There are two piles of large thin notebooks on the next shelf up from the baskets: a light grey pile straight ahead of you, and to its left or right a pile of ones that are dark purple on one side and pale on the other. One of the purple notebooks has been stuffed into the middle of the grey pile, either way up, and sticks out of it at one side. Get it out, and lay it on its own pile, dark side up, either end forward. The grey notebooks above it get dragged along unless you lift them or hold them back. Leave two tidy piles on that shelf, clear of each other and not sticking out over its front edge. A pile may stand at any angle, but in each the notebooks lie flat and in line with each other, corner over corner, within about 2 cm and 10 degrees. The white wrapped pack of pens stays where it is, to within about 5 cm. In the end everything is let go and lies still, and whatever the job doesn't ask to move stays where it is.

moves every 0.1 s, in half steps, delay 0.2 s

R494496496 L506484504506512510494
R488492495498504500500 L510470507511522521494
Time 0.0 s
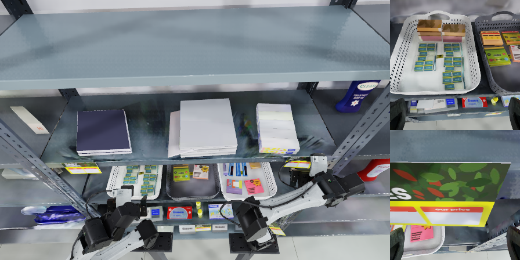C550 R600701357502556583600499499098 L432721340504553585600497497098

R478480491496506498490 L517452511517532527490
R465468486496508494490 L519440511522536531492
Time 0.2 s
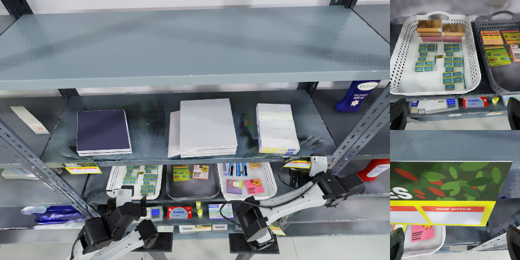C550 R600702357501557582600500499098 L433721341505552585600501494093

R453450484498508492484 L519430511528538531489
R443440487500508490488 L518430509528536533492
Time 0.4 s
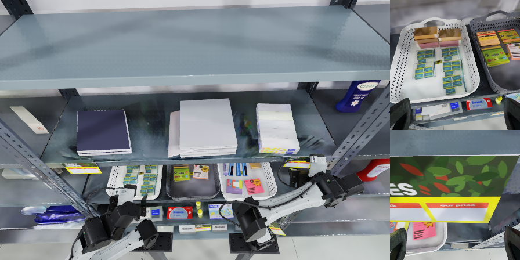C550 R597701356502558581600501497089 L434718342510548587599507485086

R439436491500506490483 L518432507528536533490
R438438493500504490488 L516432507530536533493
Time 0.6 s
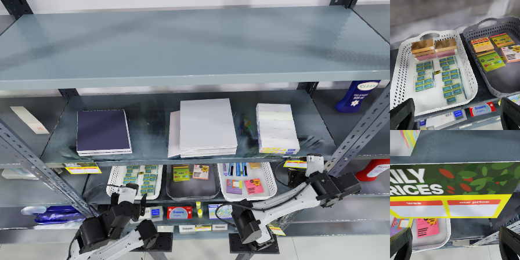C550 R593697354505559581600498495078 L436713343515543589596515477079

R438438497502504492482 L520434507530536533490
R438440497502502494488 L518434507532534532492
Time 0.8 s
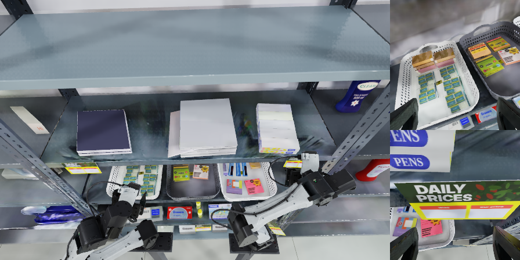C550 R588692354506559581600495496067 L438709343520538590592523469072

R438440501502502498482 L516434505532532532489
R440442505502500500487 L516434505534530532493
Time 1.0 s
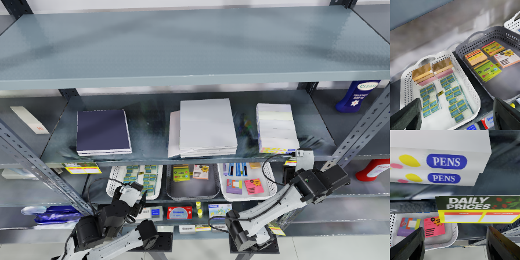C550 R582688354507558581600493497055 L441705344527534590587532462065

R442442509504498504480 L516434507536528532490
R446442509504498506486 L518436507536528534493
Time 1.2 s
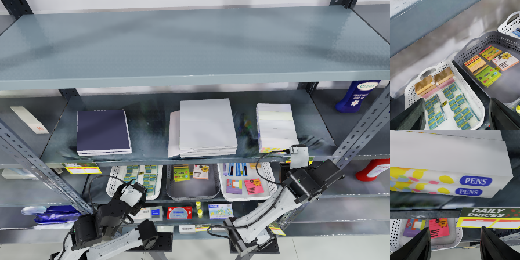C550 R577683355504558581600491501043 L443701344533529590581541457058

R447442513506496508480 L518438509536526534489
R451446520504494510486 L519438511536522534492
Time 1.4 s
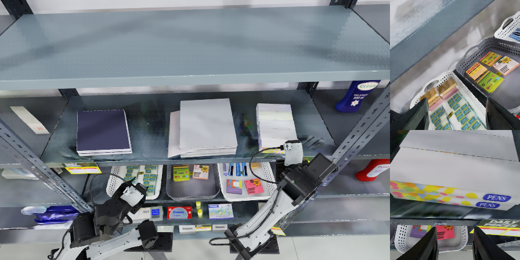C550 R571678356501557582599491505029 L445698344539524589573550454052

R455450528504494510484 L521440513538518534489
R458452534504494510490 L523440515538516534492
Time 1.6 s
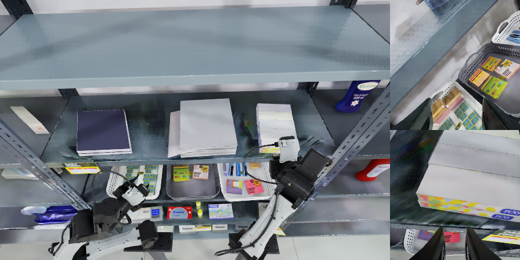C550 R565674357495555583599492511016 L448694345545520587565560453045

R458456538504496510492 L529444519538512536489
R458456540504498510500 L533446520538508538493
